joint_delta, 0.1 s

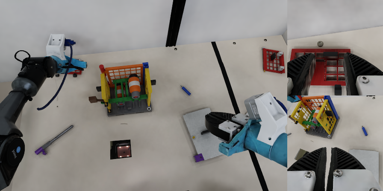R joints -27 52 -38 54 64 -57, 251 -212 206, 63 49 -60, 37 -87 -33, 6. L joints -9 132 -103 -2 29 3, 592 201 29, 59 -9 -80, -16 -99 0, 40. Camera 119 -21 686, 41 -5 -91, -13 -99 0

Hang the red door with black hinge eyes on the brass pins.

R500500500500500500499 L499515482501499498499
